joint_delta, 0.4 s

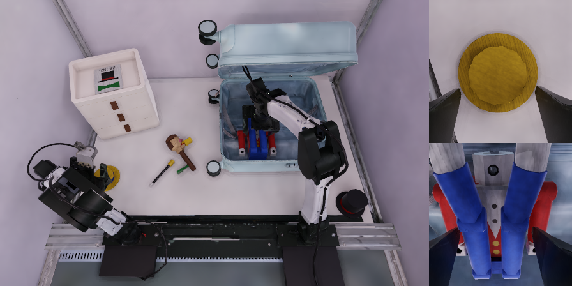R joints 22 111 89 -50 7 21, 380 -159 102, 34 1 -94, 0 -100 -1, 84. L joints 57 81 38 -29 41 65, 211 468 53, 68 -17 -71, -25 -97 0, 85. Camera -198 -24 971, 52 4 -85, 1 -100 -4

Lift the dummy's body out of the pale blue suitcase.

R499503498502500500497 L500500500500500500499
